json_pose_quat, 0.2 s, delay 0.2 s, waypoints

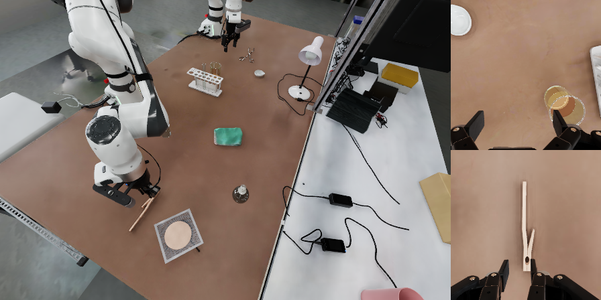R 494 -951 93, 0 0 -100, -100 -4 0, 32. L 365 26 178, 0 0 -100, -23 -97 0, 89. Camera 828 -1091 760, -20 55 -81, 90 44 7
{"right": {"position": [0.494, -0.951, 0.093], "rotation": [0.001, 0.720, -0.694, 0.000], "gripper": 0.032}, "left": {"position": [0.365, 0.026, 0.178], "rotation": [0.001, -0.993, 0.116, 0.001], "gripper": 0.089}}

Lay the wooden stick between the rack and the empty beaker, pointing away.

{"right": {"position": [0.492, -0.969, 0.075], "rotation": [0.000, 0.719, -0.695, 0.001]}, "left": {"position": [0.365, 0.025, 0.178], "rotation": [0.000, -0.994, 0.114, -0.003]}}
